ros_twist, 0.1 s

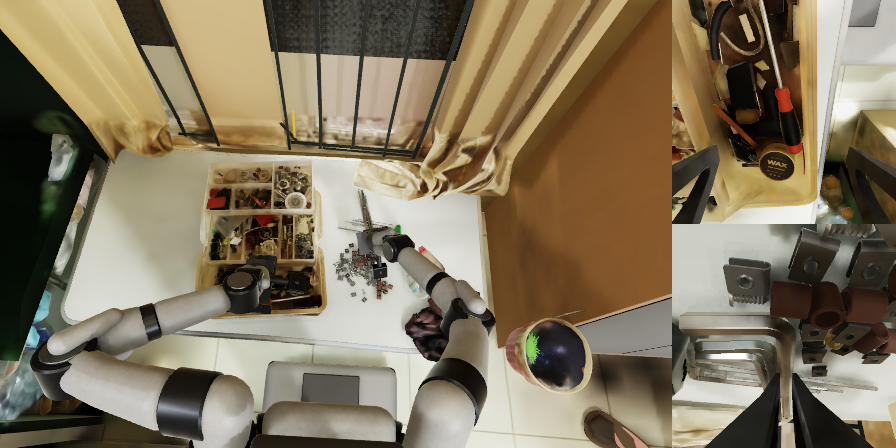R 535 -93 23, 47 12 -87, -23 97 1, 8. L 307 180 204, 1 0 -100, -100 0 -1, 89. Camera 63 1 1220, 39 1 -92, 6 -100 1

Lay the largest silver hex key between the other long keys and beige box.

right_twist: {linear: {x: 0.015, y: -0.003, z: 0.070}, angular: {x: 0.01, y: -0.02, z: 0.00}}
right_gripper: {position: 0.000}
left_twist: {linear: {x: 0.000, y: 0.000, z: 0.000}, angular: {x: 0.00, y: 0.00, z: 0.00}}
left_gripper: {position: 0.089}
